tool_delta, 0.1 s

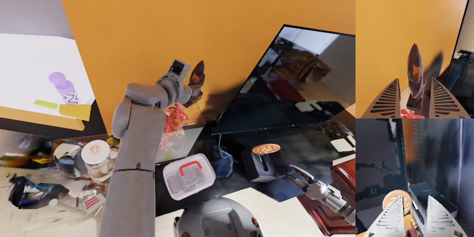R 824 739 295, -36 41 84, 4 90 -43, 60. L 121 365 487, 48 37 80, 86 0 -51, 75. Camera 888, 15 77 62, 98 -19 0

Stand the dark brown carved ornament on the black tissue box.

R500500500500500500501 L500501508500500500502
